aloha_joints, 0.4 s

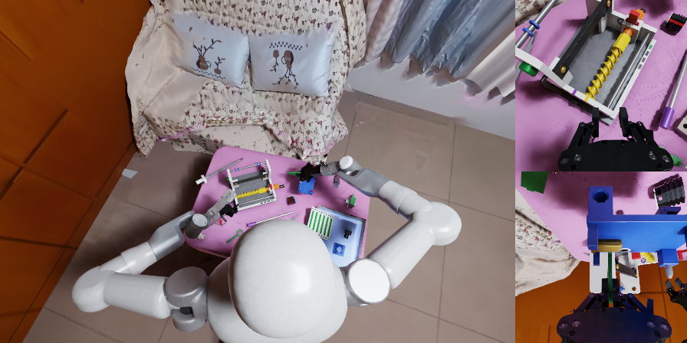R joints 84 56 -115 -85 -119 -7 -37, 467 -174 154, 21 67 -71, -94 33 3, 4. L joints -40 73 81 -124 -59 23 9, 353 139 129, 49 -50 -71, -75 -66 -6, 26. Camera 46 33 1262, 37 -1 -93, -7 -100 -2
[-0.703, 1.269, 1.420, -2.157, -1.026, 0.403, 0.159, 0.37, 1.463, 0.978, -2.009, -1.476, -2.079, -0.119, -0.646, 0.06]

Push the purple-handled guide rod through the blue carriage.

[-0.711, 1.260, 1.460, -2.140, -0.913, 0.408, 0.022, 0.37, 1.477, 0.874, -1.994, -1.470, -2.092, -0.122, -0.674, 0.00]
